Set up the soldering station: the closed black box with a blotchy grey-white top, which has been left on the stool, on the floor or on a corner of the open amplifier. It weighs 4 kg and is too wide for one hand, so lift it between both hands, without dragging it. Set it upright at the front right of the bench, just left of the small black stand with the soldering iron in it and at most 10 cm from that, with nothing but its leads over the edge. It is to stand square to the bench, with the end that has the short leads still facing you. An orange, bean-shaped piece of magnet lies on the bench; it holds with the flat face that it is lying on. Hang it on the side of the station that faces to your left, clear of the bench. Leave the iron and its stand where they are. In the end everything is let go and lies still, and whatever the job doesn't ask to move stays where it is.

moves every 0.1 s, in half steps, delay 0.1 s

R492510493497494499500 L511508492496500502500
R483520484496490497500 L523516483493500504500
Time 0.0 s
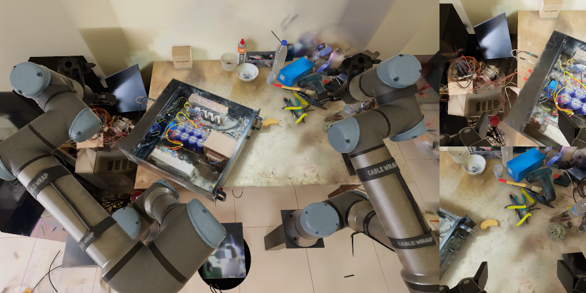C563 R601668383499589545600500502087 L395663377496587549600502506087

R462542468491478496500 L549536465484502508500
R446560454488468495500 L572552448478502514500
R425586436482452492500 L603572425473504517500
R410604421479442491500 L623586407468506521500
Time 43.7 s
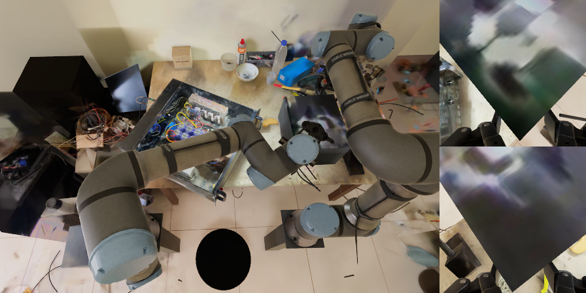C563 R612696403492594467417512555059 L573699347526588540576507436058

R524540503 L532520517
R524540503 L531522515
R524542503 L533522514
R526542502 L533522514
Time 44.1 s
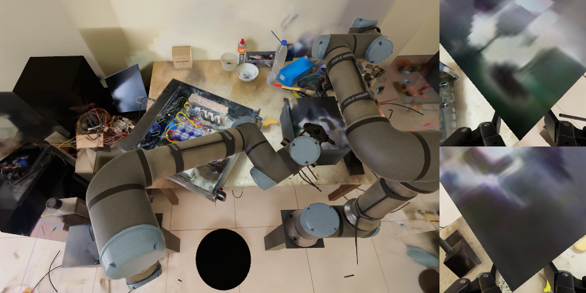C563 R615701404492594467417512555059 L576703348526588540576507436058

R523538501 L531518515
R522538499 L530520514503500496490
R522540499 L530520514
R523542497 L529522512
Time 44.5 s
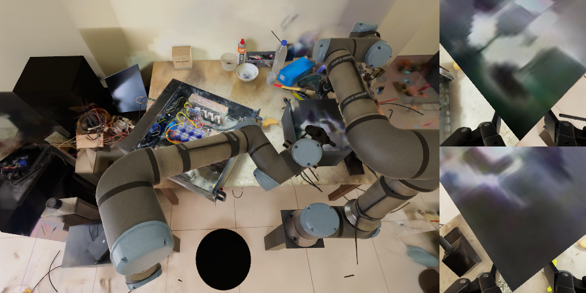C563 R618705405492594467417512555059 L579708349526588540576507436058

R523542497 L531522511
R525544496 L532524510
R525544496 L532524510
R522540495 L530520509
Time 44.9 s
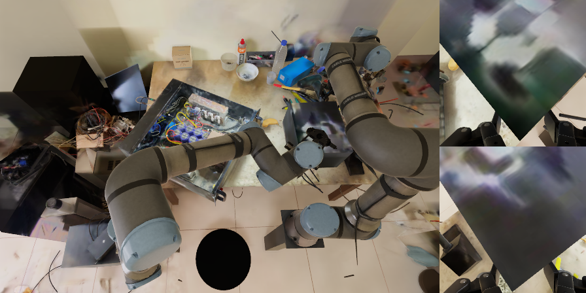C563 R621710405492594467417512555059 L581713350526588540576507436058

R522540495 L530520509
R521540493 L529520507
R521542493 L531522506
R523544492 L531522506
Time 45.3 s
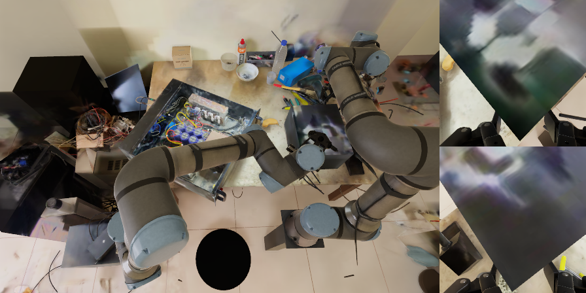C563 R624716405492594467417512555059 L585718350526588540576507435058

R523544492 L532524505
R522544490 L532524505
R520540491 L531520506
R521540489 L530520505
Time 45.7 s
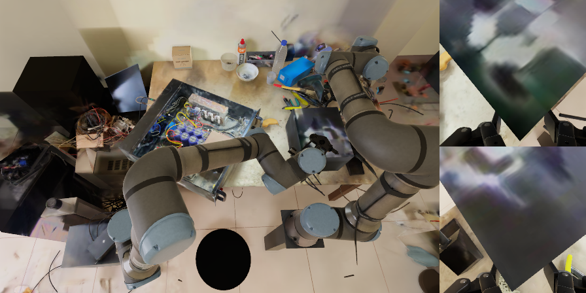C563 R627721405492594467417512555059 L588724349526588540576507436058

R521540489 L530518505
R520540487 L529518503
R518538488 L529516503
R518536488 L527514504
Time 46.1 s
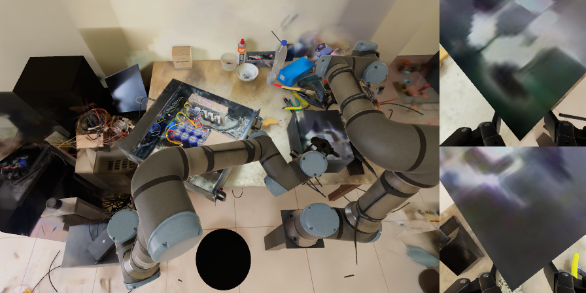C563 R629725404492594467417512555059 L590727349526588540576507435058

R516532487 L525510505
R514530488 L522508504
R512528489 L522506504
R512524489 L521502505
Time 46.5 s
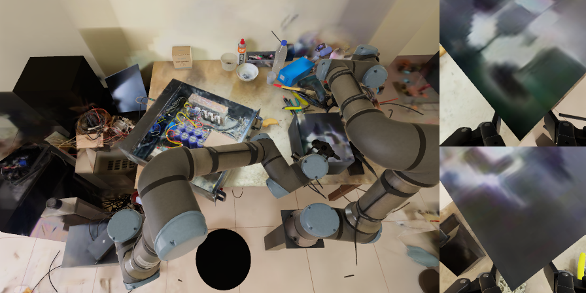C563 R632729404492594467417512555059 L592732348526588540576507435058

R510522490 L519500506
R508518489 L517496507
R508516489 L516496505
R506516490 L516494505
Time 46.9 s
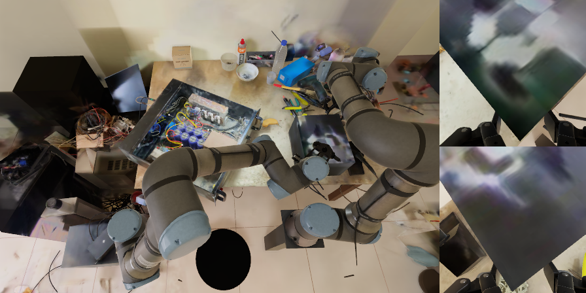C563 R633731403492594467417512555059 L594734348526588540576507435058

R506516490 L514494506
R506514490 L514492506
R504514491 L514492506
R503512489 L514490506
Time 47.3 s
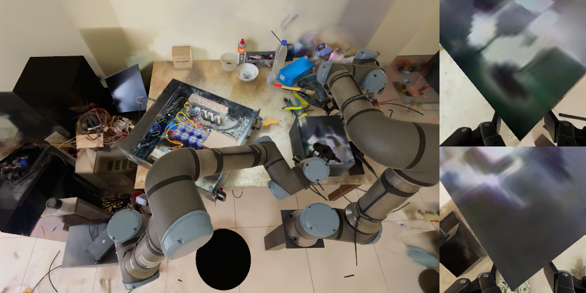C563 R634732403492594467417512555059 L594735348526588540576507435058

R503512489 L513490507
R503510489 L513488507
R503510489 L513488507
R502510490 L513488507
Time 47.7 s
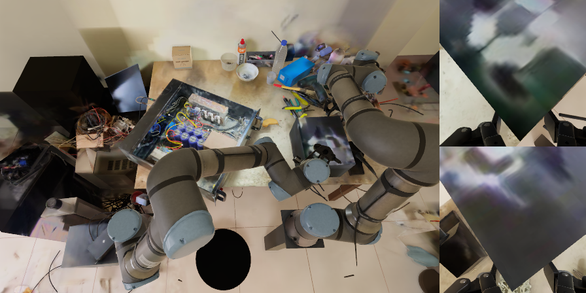C563 R635733403492594467417512555059 L595736347526588540576507435058

R502510490 L513488507
R502510490 L511486508
R502510490 L511486508
R502510492 L511486508
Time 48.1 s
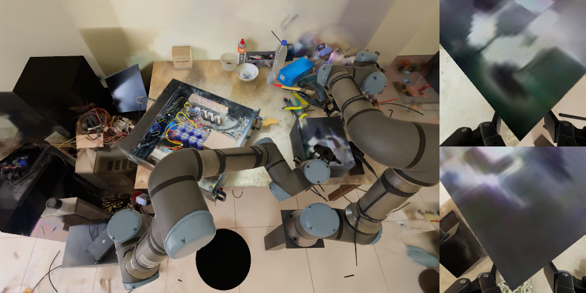C563 R635734402492594467417512555059 L596737347526588540576507435058

R502510492 L513486507
R504510491 L513486507
R502508492 L513486507
R502508492 L511484508
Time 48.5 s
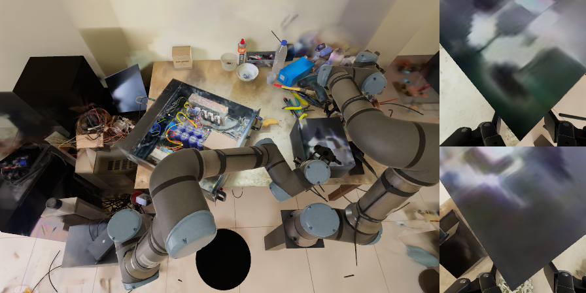C563 R636735402492594467417512555059 L596738347526588540576507435058

R500506491 L509484509
R500504491 L509482509
R498504492 L509482509
R498502492 L509480509
R498502492 L507480510
R498502492 L507480510
R498502492 L507480510
R498502492 L507480510
R498502492 L507480510
R498502492 L507480510
R498502492 L507480510
R498504492 L507480510
R498506492 L507482510
R501508493 L508484511
R501510493 L508484511503500496490
R501510493 L510486510
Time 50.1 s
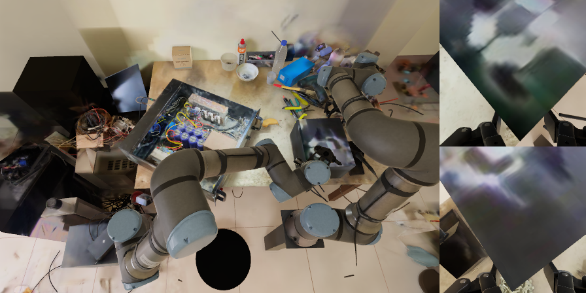C563 R636736402492594467417512555059 L596739347526588540576507435058

R501510493496502502490 L508486511
R501510493 L508486511
R499510494 L508486511
R499510494 L508486511
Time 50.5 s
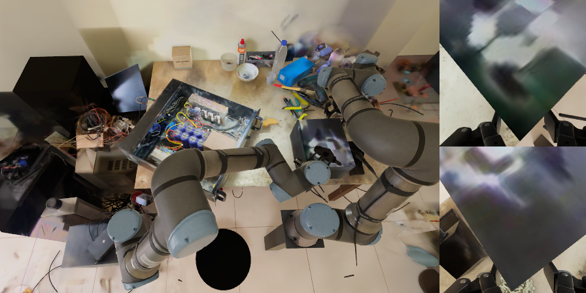C563 R636737402491594467417512555059 L596740347526588540576507435058

R499510494 L508486511501500497490
R498510492495502503490 L508486511
R498510492 L508486511
R498512492 L508486511
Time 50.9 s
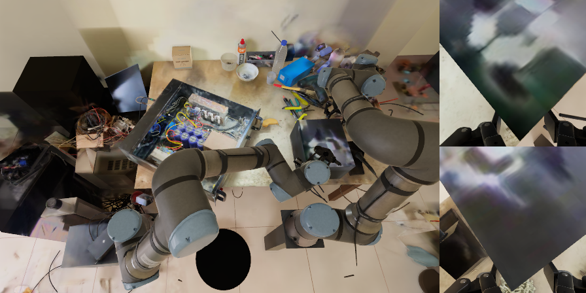C563 R636738402491594467418512555059 L597740347525588539576507435058

R496510493 L508486511
R496510493 L508486511
R496510493 L508486511
R496510493 L508486511
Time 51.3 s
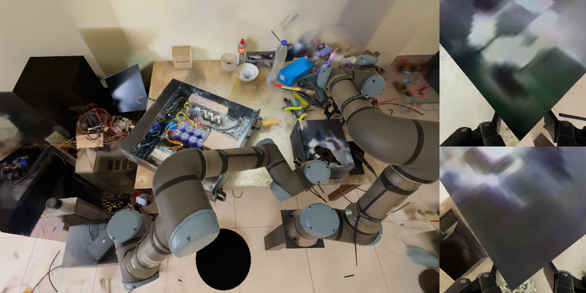C563 R637739402491594466418512556059 L597741347525589539575507435058

R497510495 L507486510
R499510494 L507486510
R499510494 L507486510
R499510494 L508486511501500497490
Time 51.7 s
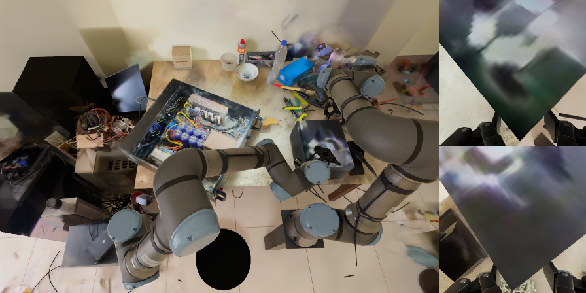C563 R637740402491594466418512556059 L597741347525589539575507435058

R499512494 L508486511
R498512492496500502490 L508488511
R498510492 L507486510
R496510493 L507488510
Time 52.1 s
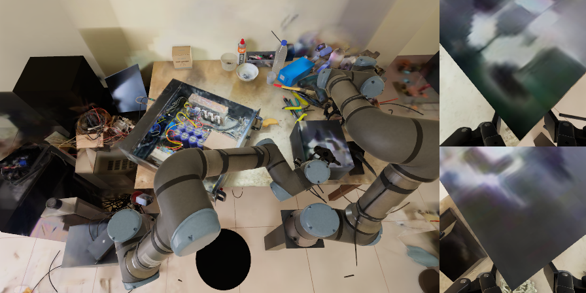C563 R637741402491594466418512556059 L597742347525589538575507434058

R496510493 L507488510
R496510493 L507488510
R496508493 L507488510
R496508493 L507488510
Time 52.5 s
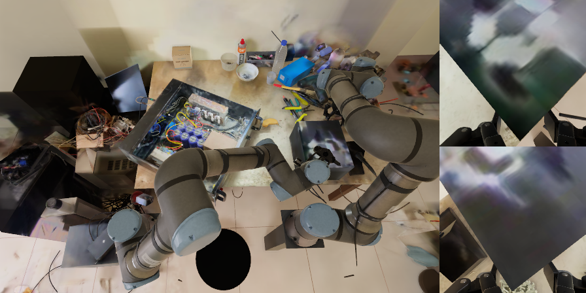C563 R637742402491593466418512556059 L597743347525589538575507434058

R496508493 L508488511
R496510493 L508488511
R496508493 L507488510503500494490
R496510493 L507488510503500494490
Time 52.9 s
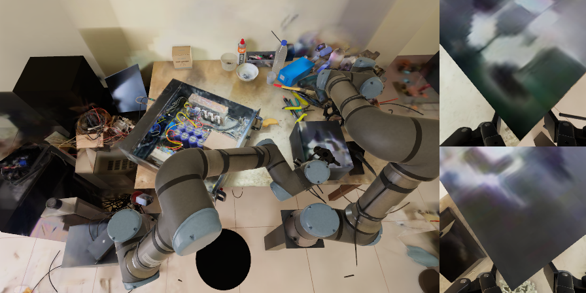C563 R637742402491593466418512556059 L597743347525589538575507434058

R496510493 L507488510503500494490
R496510493 L507488510
R496508493 L507488510
R496508493 L507488510
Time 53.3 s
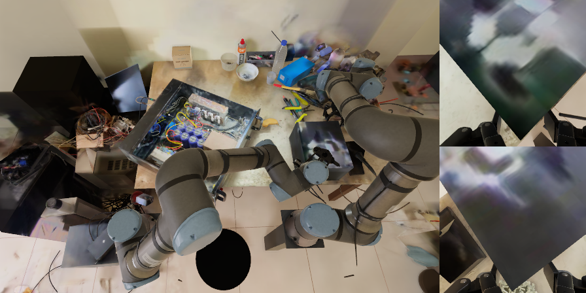C563 R637743402491593466418512555059 L597744347525589538575507434058

R496510493 L507490510
R498512492 L506492508
R497512490 L505492509
R500500500500500500490 L500500500500500500490
